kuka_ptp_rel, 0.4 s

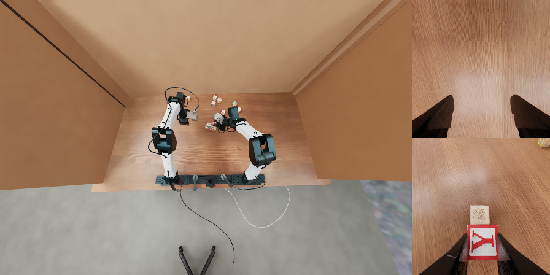R joints 15 110 69 -15 -39 -45, 407 -38 100, 26 70 -66, 95 -32 2, 29. L joints -8 127 112 -75 11 87, 428 169 103, -1 -20 -98, -100 6 0, 61. Camera 27 36 906, 32 -1 -95, -1 -100 1

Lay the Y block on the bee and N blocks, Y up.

R: PTP_REL {A1 0.07, A2 0.03, A3 -0.03, A4 0.12, A5 0.02, A6 0.08}
R: GRIP(16.4)
L: GRIP(62.1)
